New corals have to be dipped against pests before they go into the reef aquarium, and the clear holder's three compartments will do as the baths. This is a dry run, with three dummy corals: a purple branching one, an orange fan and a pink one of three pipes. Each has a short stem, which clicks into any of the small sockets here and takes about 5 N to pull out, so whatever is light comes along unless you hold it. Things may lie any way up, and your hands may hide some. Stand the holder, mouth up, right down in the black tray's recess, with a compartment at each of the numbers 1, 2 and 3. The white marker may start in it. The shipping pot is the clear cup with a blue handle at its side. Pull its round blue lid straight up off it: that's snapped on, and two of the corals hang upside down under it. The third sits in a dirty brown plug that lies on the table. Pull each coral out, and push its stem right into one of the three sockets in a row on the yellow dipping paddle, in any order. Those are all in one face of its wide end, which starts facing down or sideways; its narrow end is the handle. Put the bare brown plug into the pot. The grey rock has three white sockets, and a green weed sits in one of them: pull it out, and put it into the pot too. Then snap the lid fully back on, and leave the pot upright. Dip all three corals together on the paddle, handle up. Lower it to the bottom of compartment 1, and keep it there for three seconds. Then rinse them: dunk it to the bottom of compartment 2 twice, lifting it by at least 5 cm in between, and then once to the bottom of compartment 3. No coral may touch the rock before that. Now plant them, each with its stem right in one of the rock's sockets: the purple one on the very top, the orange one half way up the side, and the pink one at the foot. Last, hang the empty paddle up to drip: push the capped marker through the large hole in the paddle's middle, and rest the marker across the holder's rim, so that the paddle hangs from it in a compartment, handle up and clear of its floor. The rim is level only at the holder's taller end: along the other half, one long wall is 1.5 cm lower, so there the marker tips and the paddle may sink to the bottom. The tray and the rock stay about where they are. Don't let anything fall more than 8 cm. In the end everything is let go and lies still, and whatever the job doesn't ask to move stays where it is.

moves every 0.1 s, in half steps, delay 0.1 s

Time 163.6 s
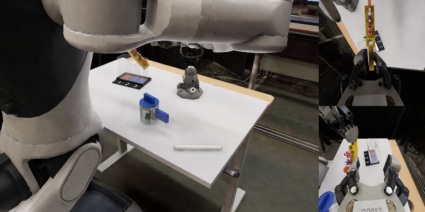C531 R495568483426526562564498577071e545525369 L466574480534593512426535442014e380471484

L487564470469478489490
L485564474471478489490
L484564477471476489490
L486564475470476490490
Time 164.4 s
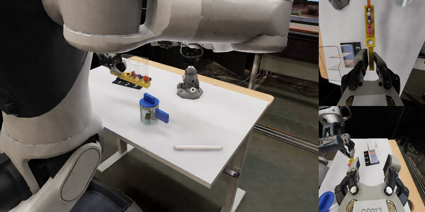C531 R495568483426526562564498577071e545525369 L462599469550586488455514412014e371494491

L490540487482486493490
L492534493489490496490
L498532494489490496490
L497536492490492497490
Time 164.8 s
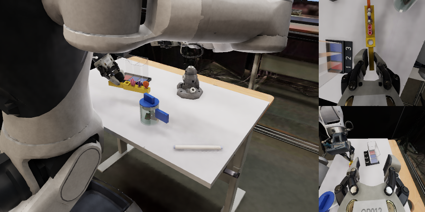C531 R495568483426526562564498577071e545525369 L460607466556581483465504406014e369502491

L498528494492494496490
L498516497496496498490e494518499
L500512500
L505510504
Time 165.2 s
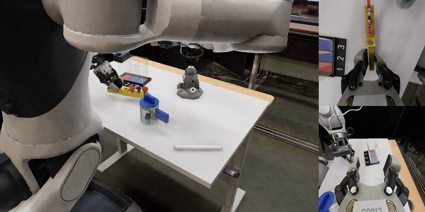C531 R495568483426526562564498577071e545525369 L459613465557580481469500405014e369506491

L505512504
L504512502
L503512500
L503512500
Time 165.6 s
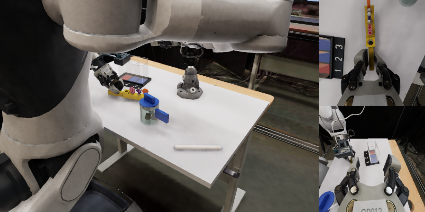C531 R495568483426526562564498577071e545525369 L459616465558580481469500405014e370508491

L504508502
L504502502
L504498502
L503498500
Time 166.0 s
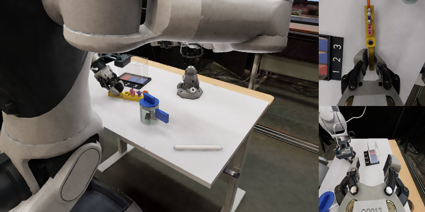C531 R495568483426526562564498577071e545524369 L459617465558580481469500405014e371509491

L503498500
hold
hold
L503498500
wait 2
R479516483495494494491 L503498500500500500523
R459532466491488485491 L501498502500500500523
R448536459489486483494 L500500500500500500519
R454540457490484480490
R460546455489484479490
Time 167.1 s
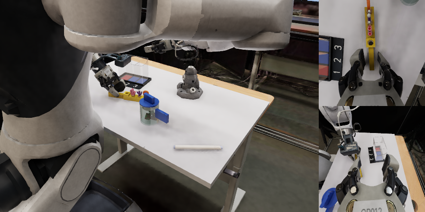C531 R488574477425537555558497581062e546523369 L460617465558579481469501405035e371509491

R469538463489486483493
R485544464489486483490 L484480505
R499556460489484479491 L469460512
R503548468489486483494 L469460512
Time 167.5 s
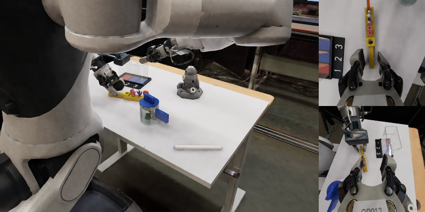C531 R484582470426550545550496586051e546521370 L459616465558579481469500405036e370508491

R510546470491486485490 L482472506506508498500
R521556469490486480490 L488480501511516494500
R525556470488488481494 L491484502511514494500
R522554470489488483490 L497492500514516495494
